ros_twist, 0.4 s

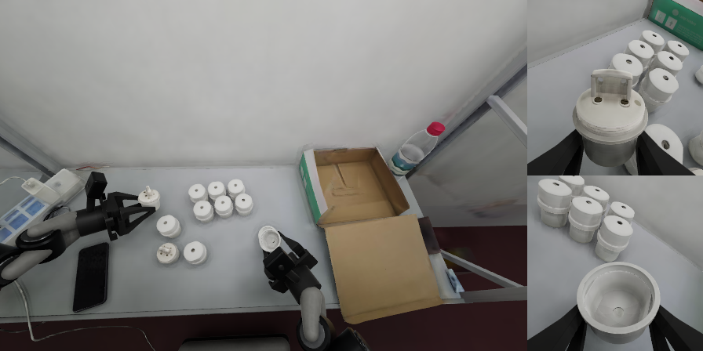R 430 -140 74, 83 44 -35, 55 -76 34, 47. L 529 172 83, 48 -78 -40, -76 -59 26, 39. Camera 299 -96 579, 53 -5 -84, -4 -100 3

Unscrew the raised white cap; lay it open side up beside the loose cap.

right_twist: {linear: {x: -0.010, y: -0.037, z: -0.040}, angular: {x: 0.28, y: 0.31, z: -0.23}}
right_gripper: {position: 0.001}
left_twist: {linear: {x: 0.027, y: 0.013, z: -0.041}, angular: {x: 0.16, y: -0.23, z: 0.12}}
left_gripper: {position: 0.000}
